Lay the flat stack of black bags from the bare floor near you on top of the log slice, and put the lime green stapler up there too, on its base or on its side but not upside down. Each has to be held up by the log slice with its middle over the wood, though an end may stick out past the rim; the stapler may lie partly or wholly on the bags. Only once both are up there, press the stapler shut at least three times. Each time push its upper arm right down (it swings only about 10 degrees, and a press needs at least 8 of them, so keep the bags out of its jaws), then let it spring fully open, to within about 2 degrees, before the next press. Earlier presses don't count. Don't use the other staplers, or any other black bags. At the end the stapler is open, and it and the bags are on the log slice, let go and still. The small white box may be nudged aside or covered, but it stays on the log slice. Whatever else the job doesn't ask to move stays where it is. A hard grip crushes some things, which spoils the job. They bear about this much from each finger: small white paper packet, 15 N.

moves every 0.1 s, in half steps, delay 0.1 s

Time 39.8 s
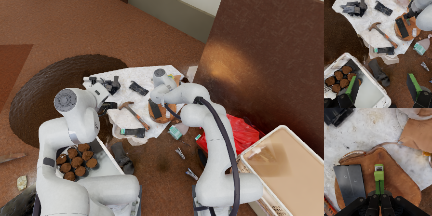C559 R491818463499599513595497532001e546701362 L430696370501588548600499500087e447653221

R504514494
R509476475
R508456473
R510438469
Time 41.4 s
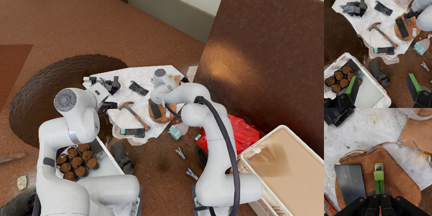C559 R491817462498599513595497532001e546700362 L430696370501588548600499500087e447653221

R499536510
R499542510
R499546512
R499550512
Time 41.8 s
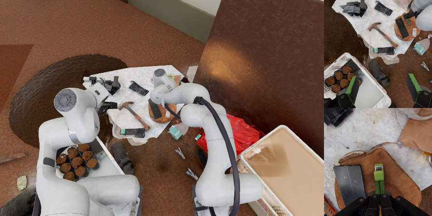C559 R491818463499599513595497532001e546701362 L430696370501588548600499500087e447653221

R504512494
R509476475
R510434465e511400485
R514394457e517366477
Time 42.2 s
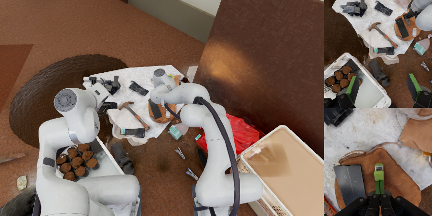C559 R491817462499599513595497532001e546699362 L430696370501588548600499500087e447653221

R521362439
R529344420
R534384426
R543390407
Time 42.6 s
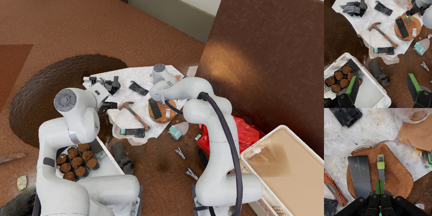C559 R491799459498599515594497534001e548683358 L430696370501588548600499500087e447653221

R544394391
R535424408
R528448428
R521474451
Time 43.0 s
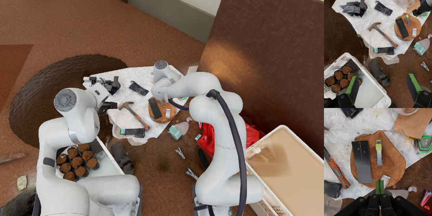C559 R495785450499599514594496534001e552667352 L430696370501588548600499500087e447653221

R512492467
R507500478
R505498482
R505494486
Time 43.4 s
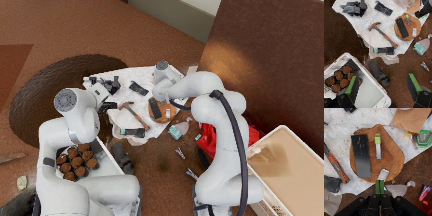C559 R496784446500599514594496534001e553663350 L430696370501588548600499500087e447653221

R503490490
R504490494
R502492498
hold
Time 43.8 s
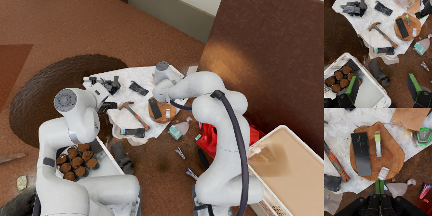C559 R497783444500599514594496533001e554662349 L430696370501588548600499500087e447653221

hold
R498504502
R498504502
R498504502
R498504502
R498504502
R498504502
R498504502
R498504502
R498504502
R498504502
R498504502
R498504504
R498502504
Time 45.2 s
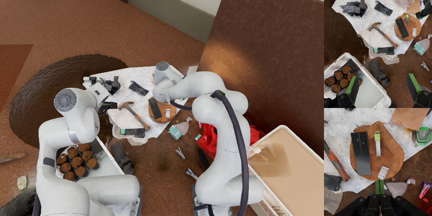C559 R497783444500599514594496533001e554661349 L430696370501588548600499500087e447653221

R498502504
R498500504
R498498506
R498498506500500500540
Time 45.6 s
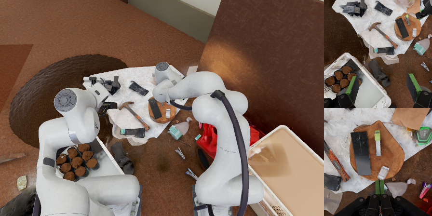C559 R497783444500599513594496533001e554661349 L430696370501588548600499500087e447653221

R498498506500500500540
R498500504500500500540
R498500502500500500540
R500502500500498500540
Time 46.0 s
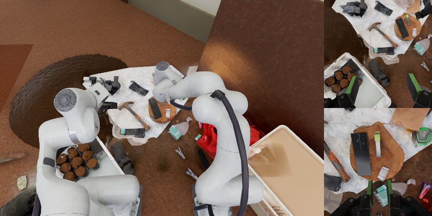C559 R497783445500599514594496533034e554661349 L430696370501588548600499500087e447653221

R500500500500498500540
R500500500500498500536
R500500500500498500523
R500500500500498500510
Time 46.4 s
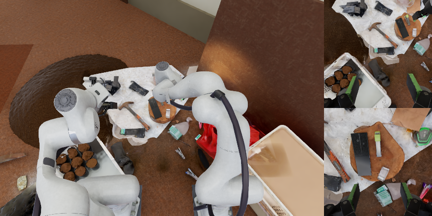C559 R497783445500599514594496533083e554661349 L430696370501588548600499500087e447653221

hold
hold
hold
hold
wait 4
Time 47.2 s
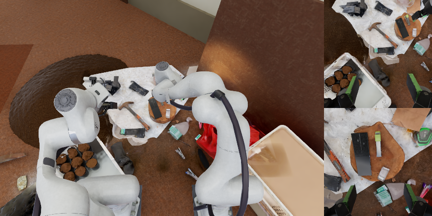C559 R497783445500599514594496534088e554661349 L430696370501588548600499500087e447653221

hold
hold
hold
hold
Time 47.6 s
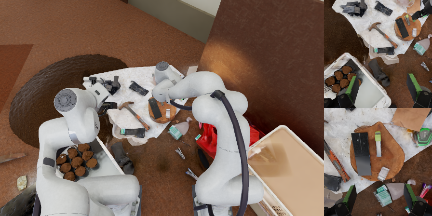C559 R497783445500599514594496534088e554661349 L430696370501588548600499500087e447653221

hold
hold
hold
hold
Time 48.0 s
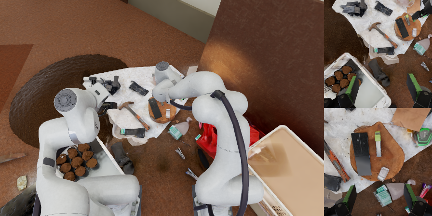C559 R497783445500599514594496534088e554661349 L430696370501588548600499500087e447653221

hold
hold
hold
hold
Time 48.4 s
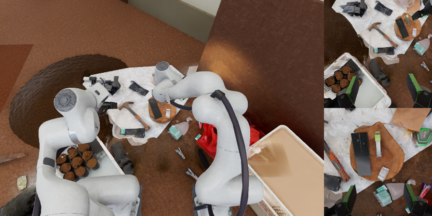C559 R497783445500599514594496534088e554661349 L430696370501588548600499500087e447653221

done
